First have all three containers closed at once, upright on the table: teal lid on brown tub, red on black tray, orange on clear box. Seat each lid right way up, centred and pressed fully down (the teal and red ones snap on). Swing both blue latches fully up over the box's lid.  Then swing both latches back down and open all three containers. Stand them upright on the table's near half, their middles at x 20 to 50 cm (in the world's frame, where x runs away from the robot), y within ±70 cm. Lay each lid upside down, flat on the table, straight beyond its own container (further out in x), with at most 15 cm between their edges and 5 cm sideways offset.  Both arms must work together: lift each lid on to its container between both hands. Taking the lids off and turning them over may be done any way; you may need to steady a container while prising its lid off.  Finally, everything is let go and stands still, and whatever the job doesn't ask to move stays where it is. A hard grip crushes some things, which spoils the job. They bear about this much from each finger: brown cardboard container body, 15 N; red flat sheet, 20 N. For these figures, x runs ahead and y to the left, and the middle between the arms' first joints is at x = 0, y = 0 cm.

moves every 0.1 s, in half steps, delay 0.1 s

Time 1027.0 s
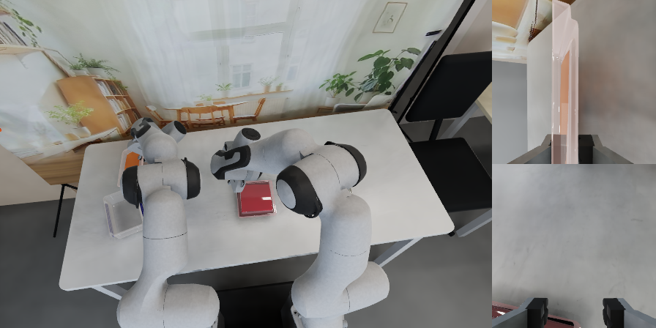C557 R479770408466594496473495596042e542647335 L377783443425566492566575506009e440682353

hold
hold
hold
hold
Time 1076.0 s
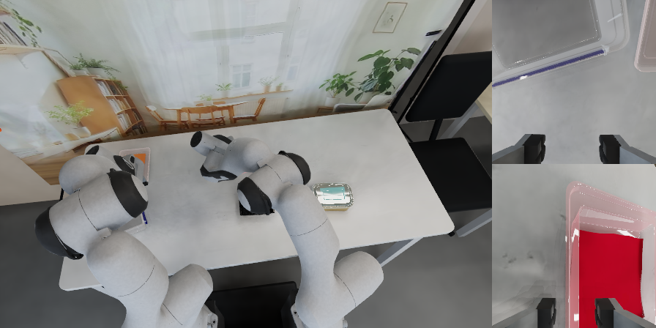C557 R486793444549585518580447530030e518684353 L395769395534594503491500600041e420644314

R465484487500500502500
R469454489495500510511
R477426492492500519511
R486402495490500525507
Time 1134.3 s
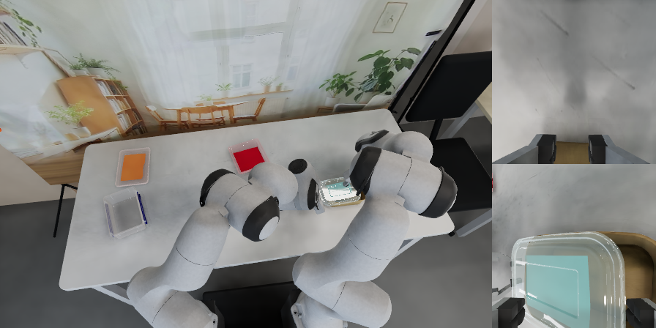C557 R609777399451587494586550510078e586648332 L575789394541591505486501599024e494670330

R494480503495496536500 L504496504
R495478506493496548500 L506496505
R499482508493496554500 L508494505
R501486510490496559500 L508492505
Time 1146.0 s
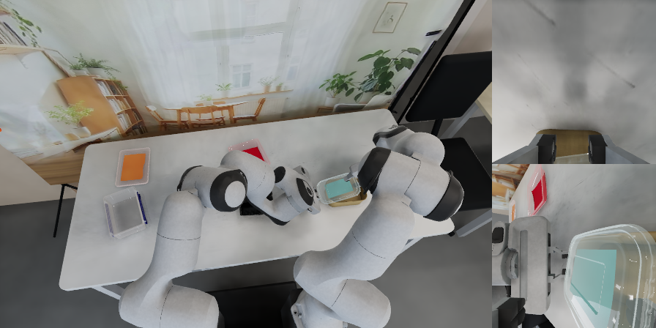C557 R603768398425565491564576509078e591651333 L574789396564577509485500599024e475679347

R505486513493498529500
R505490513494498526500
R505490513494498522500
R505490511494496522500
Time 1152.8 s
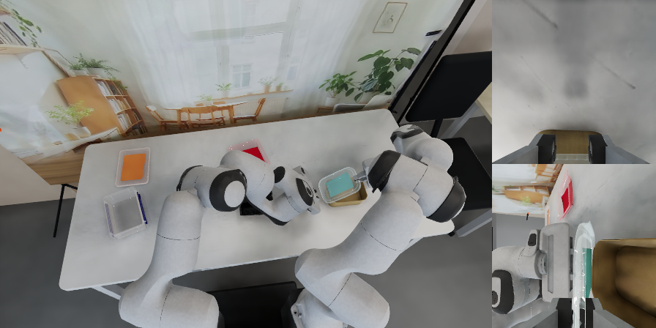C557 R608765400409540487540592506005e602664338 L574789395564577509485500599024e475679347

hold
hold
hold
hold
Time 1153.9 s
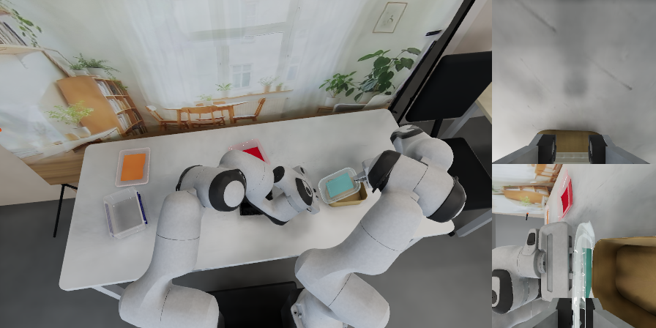C557 R607765400409540487540592505005e602663338 L573788396563577510485500599024e474678347

L457452488
L457450486
R498498500 L461434486498504500506
R498494500 L465418489498504502506
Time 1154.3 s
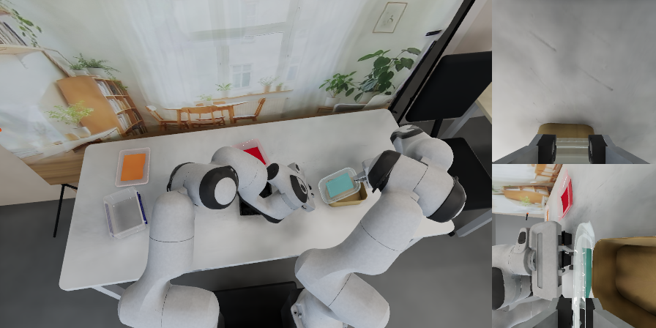C557 R607765400409540487540592505005e602663338 L567783396563577510484500599025e469672345

R498492500 L473416489498504502505
R496492500 L452434495495502506500
R496490500 L428460501495500508500
R494490499 L405480509493500511500
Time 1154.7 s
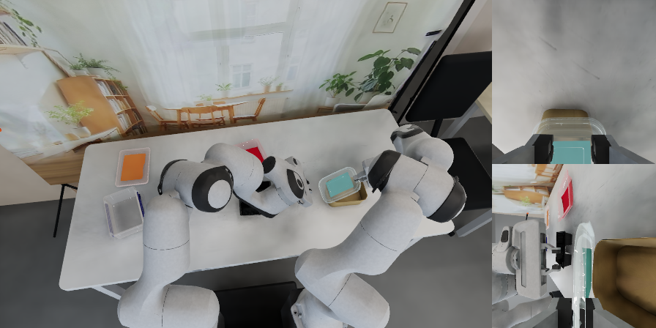C557 R607764400409541487540591506005e602663337 L562773397562578510485498599029e466663341

R496492500 L423492505493500507500
R496492498 L423494507493502507513
R496492498 L425490505493502507513
R494490497 L417490508495504510507
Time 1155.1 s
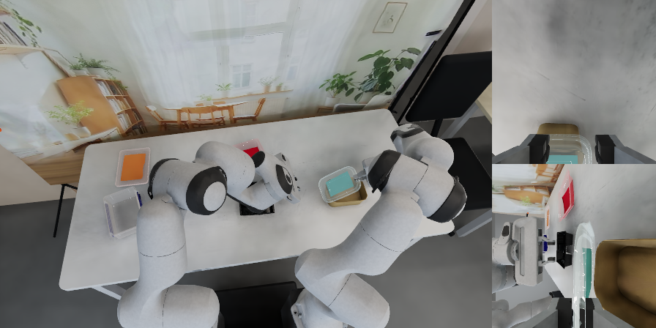C557 R607763400410541487540591506005e601662337 L550772400558581510484499599038e463658337

R494492497 L437488504495504508500
R494490497 L433488506497504508500
R494488499 L427488507497504510500
R494488499 L417490510497504510500
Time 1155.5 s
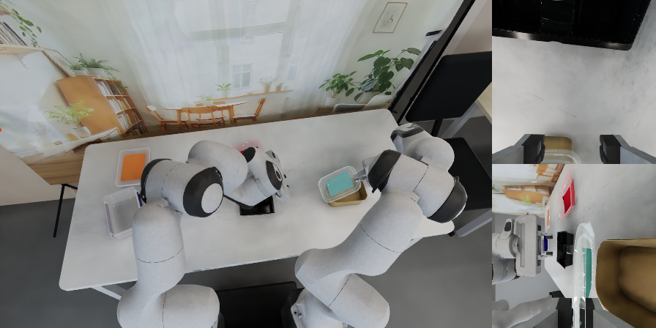C557 R607762400410541487540591506005e601661337 L539772402554583509484500599042e460654334

R494490499 L435490506495504508500
R494488499 L433488508495504508500
R494486497 L429488509495504508500
R494484497 L419488510495504510500
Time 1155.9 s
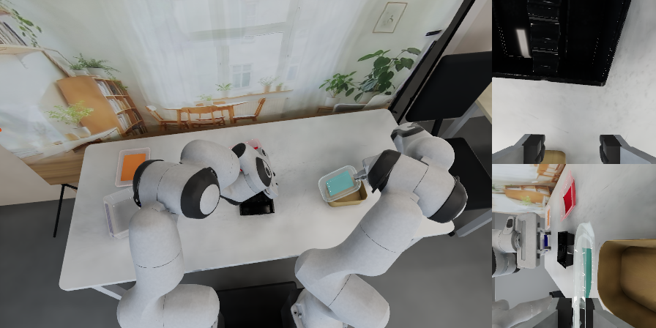C557 R607761400410541487541591507005e601661336 L527771405550586508484500599042e458651331

R494486497 L439488506495504508500
R494484499 L435488508495504508500
R494482499 L433488508495504508500
R494478499 L423490511495502510500
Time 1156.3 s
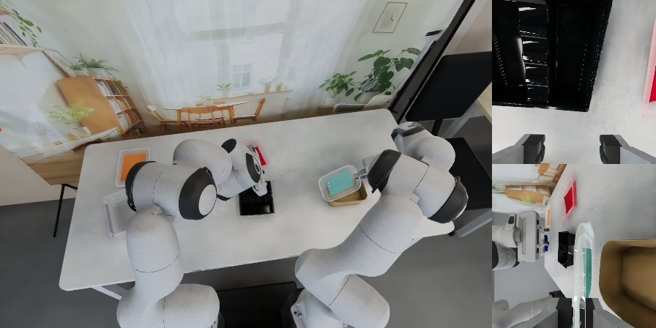C557 R607760400410542488541591507005e600660336 L517771407546588507485500599042e456649330

R494480497 L441490508495502506500
R494478497 L437490508495502508500
R494478497 L433490510495504508500
R494476497 L427490511495504508500
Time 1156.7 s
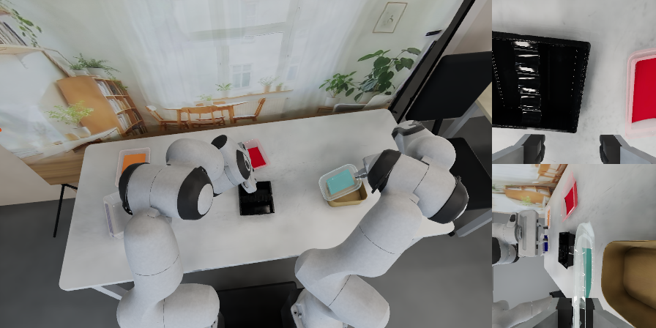C557 R607759400410542488542591507005e600659335 L505771410541591506484500599042e454648328

R494478497 L441488508495504506500
R494480497496500504495 L449488507495502506500
R494482497496500504495 L459490506498504504500
R494482497496500504495 L465490505498504504500
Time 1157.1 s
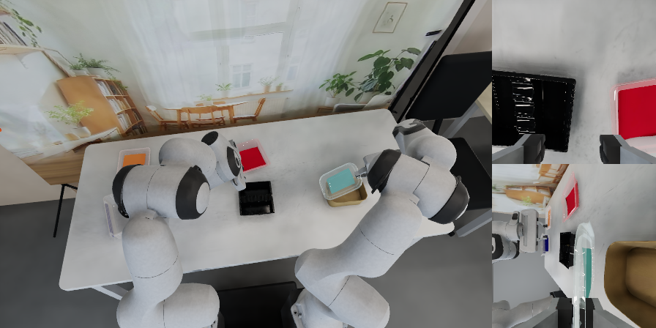C557 R607757400410543488542590507005e599658335 L494770413537593505484501599042e452647327

R494484495495500506495 L469492505
R494484495495500506495 L476492504496504502500
R494486495495502506495 L480492504
R494486497496502504495 L484490504496504502500
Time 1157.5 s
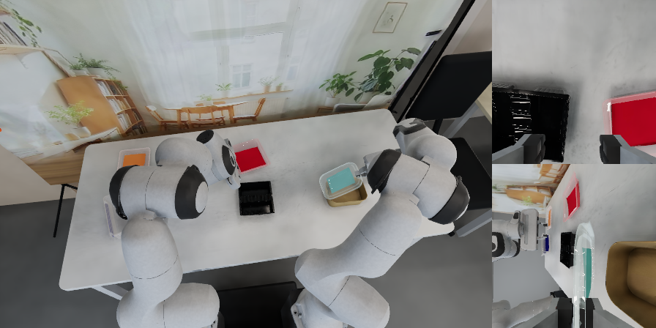C557 R606756400410543488542590508005e599657334 L489770414535593505484501599042e451646327

R494486497496502504495 L487490505
R496486498496502504495 L487490507
R496486498495502506495 L489490507
R496488498495502506495 L493492505
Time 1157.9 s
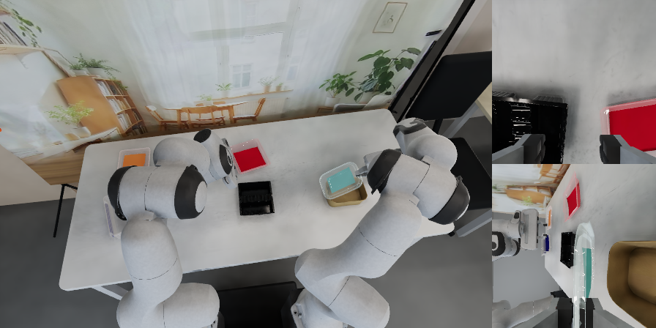C557 R606755400410543488542590508005e598657334 L486770414534594504484501599042e451646326

R496490498495502506495 L499492506
R496490498495500506495 L504492504
R496490498495500506495 L506492505
R498492500 L506492505
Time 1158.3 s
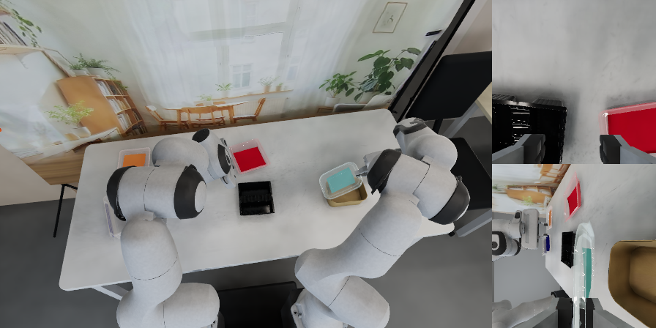C557 R606755400410542487541591507005e598657334 L485770414534594504484501599042e450646326

R500494502 L506492505
R502496504 L506492505
R504496504 L504494504
R504498504 L502498502
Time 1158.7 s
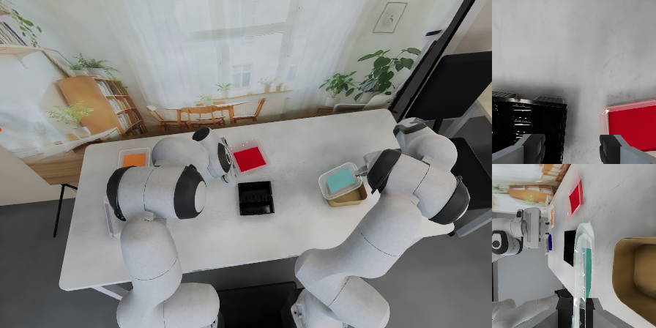C557 R605754399410541487540591506005e598657334 L485769414534594503485502599042e450646326

R504500504
R502500504
R500502502
hold
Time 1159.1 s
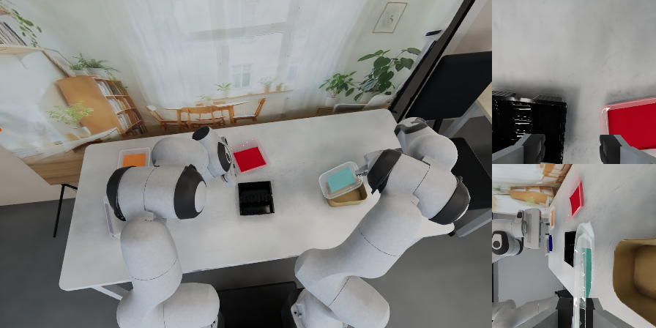C557 R606753400409540487540591506005e598657334 L485769415535594503486502599042e450646326

hold
hold
hold
hold
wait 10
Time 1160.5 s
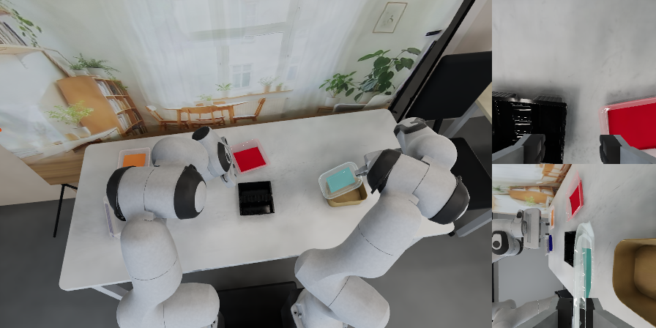C557 R606754400409540487540592506005e598657334 L485769414535594503486502599042e450646326

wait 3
R497466510501500486495
R492434519503500472495
R485424527504502456495
R479422530505500444495
R474436522506500438495
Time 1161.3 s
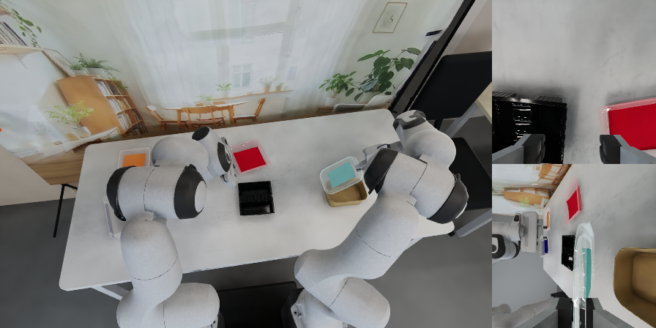C557 R605748404413549488548587507005e594653332 L485769414535594503486502599042e450646326

R471450513506500436495
R473464507506500436495
R476472504504500438495
R478478504504502438495
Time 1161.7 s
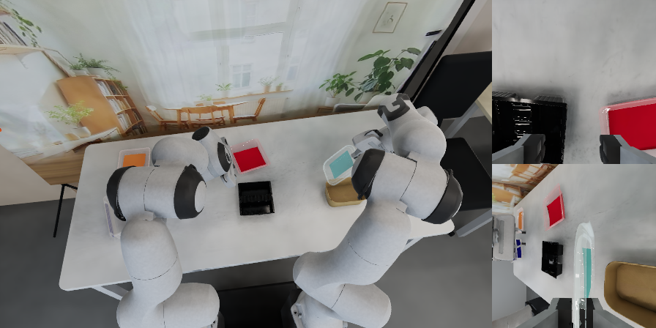C557 R602740411431572490571570510005e584644327 L485769414535594503486502599042e450646326

R479482506506502438495
R481488508508502436495
R481490508508500436495
R479494508508500438495
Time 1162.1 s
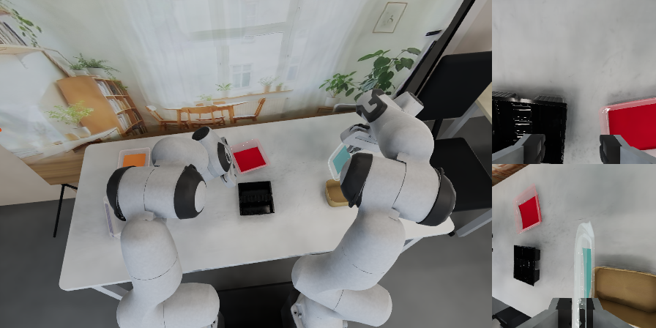C557 R599738416454588492588547510005e576640323 L485769414535594503486502599042e450646326

R479498510508500438495
R479504512508500438495
R479508514510500441495
R478512516510498441495
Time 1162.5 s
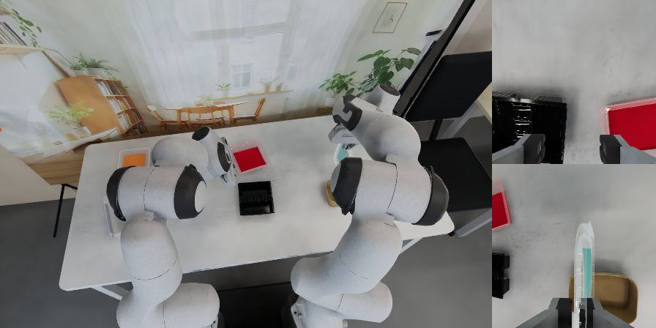C557 R597738420478597494597522511005e571637321 L485769414535594503486502599042e450646326

R478514516512498441495
R478516518512498441495
R478520520512498443495
R478526524512498443495
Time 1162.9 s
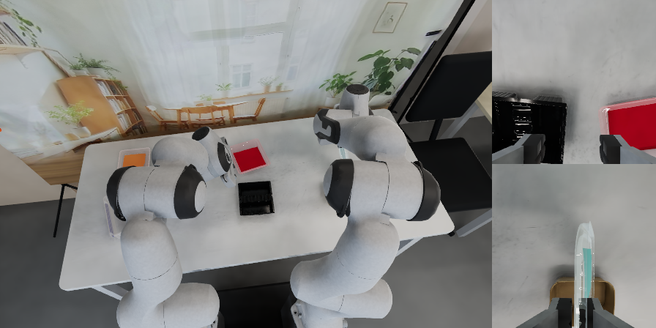C557 R594741424508600496599493511005e567637321 L485769414535594503486502599042e450646326

R479534528511496445495
R481546532513496445495
R481556534513496445495
R480568538513496447495
